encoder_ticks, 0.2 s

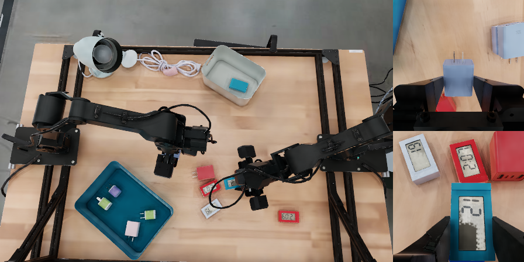R joints 23 89 43 -11 4 8, -115 -121 59, -12 54 -83, 98 21 0, 33. L joints -3 114 91 -66 0 8, -26 82 87, 1 0 -100, 98 -20 1, 45. Camera -229 -3 999, 28 1 -96, 2 -100 -1
2304,3055,2536,1918,2098,2136,33,2017,3346,3078,1301,2050,2137,45

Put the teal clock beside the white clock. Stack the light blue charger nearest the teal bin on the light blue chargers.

2355,3083,2565,1926,2089,2122,0,2070,3316,3051,1298,2050,2154,0
